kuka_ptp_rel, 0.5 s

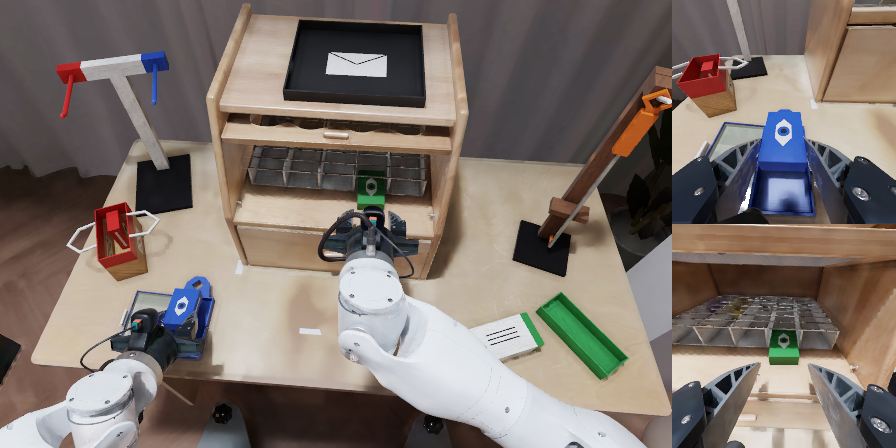R joints -60 -58 35 -118 68 26 -72, 520 -79 213, 91 -1 -41, 0 -100 1, 59. L joints 121 -27 -74 -127 -63 9 40, 367 267 73, 80 1 -60, 0 -100 0, 50. Camera 83 -40 821, 56 3 -83, 5 -100 0

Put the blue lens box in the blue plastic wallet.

R: PTP_REL {A1 -0.37, A2 -0.21, A3 0.37, A4 0.05, A5 -0.31, A6 0.30, A7 0.17}
R: GRIP(59.4)
L: PTP_REL {A1 0.50, A2 -0.84, A3 -0.70, A4 0.13, A5 0.59, A6 0.59, A7 -0.47}
L: GRIP(39.5)
